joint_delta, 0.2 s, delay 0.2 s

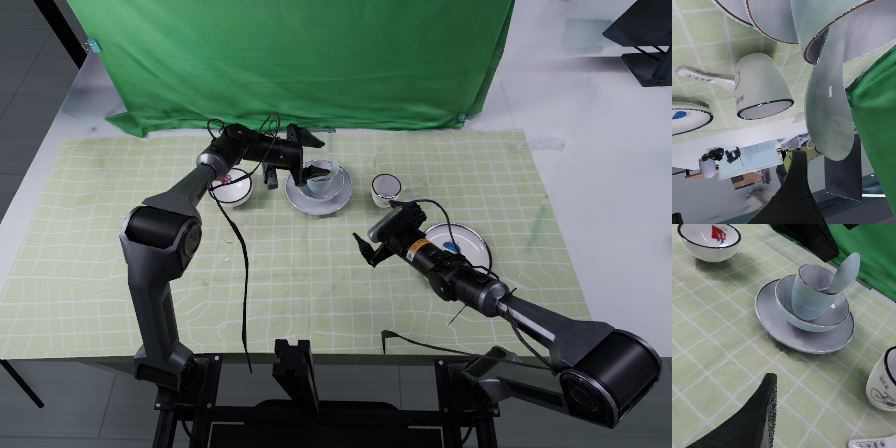R joints 34 73 -28 -3 -18 -16, 293 -93 170, 73 50 -46, 64 -73 23, 98. L joints -15 117 -90 -61 49 -73, 462 30 164, 30 -77 -56, 95 19 25, 64. Camera -108 4 880, 48 -1 -87, 1 -100 3

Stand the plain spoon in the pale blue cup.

R500500500500500500501 L547429470565598414534
